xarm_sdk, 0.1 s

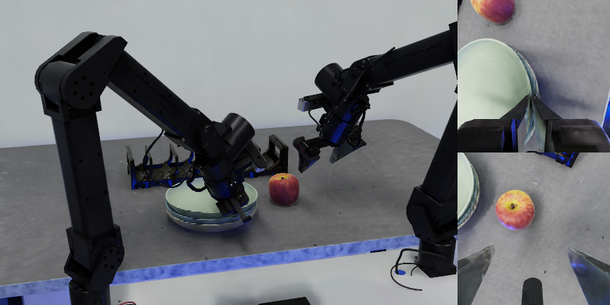R 291 -188 110, 44 20 -88, 40 -91 0, 90. L 217 19 59, 48 -34 -81, -88 -24 -42, 4. Camera -813 271 558, 92 -22 -34, -23 -97 0
right.set_servo_cartesian([290.8, -187.7, 110.4, -179.7, -28.6, 23.7])
right.set_gripper_position(849)
left.set_servo_cartesian([217.3, 18.7, 58.6, -152.7, -24.2, -86.8])
left.set_gripper_position(40)

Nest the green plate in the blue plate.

right.set_servo_cartesian([290.6, -187.5, 110.1, -179.7, -28.6, 23.7])
right.set_gripper_position(850)
left.set_servo_cartesian([218.3, 17.5, 54.4, -152.7, -24.6, -86.7])
left.set_gripper_position(0)
